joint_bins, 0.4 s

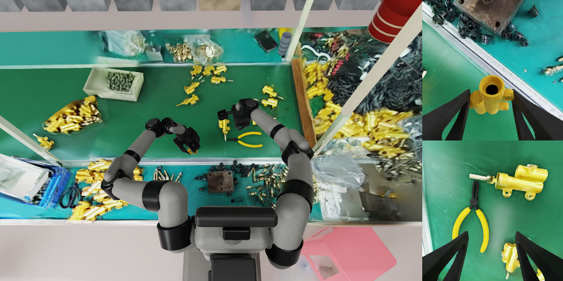R joints -56 15 -58 -63 -20 25 -76, 556 -66 97, -2 5 -100, 98 18 -1, 62. L joints -35 51 -40 -94 -11 -33 -83, 410 150 103, -24 -36 -90, -63 76 -14, 54. Camera -114 44 1196, 46 2 -89, 2 -100 -1

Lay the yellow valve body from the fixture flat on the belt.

136 136 141 118 151 175 144 177 119 125 126 135 92 116 142 37
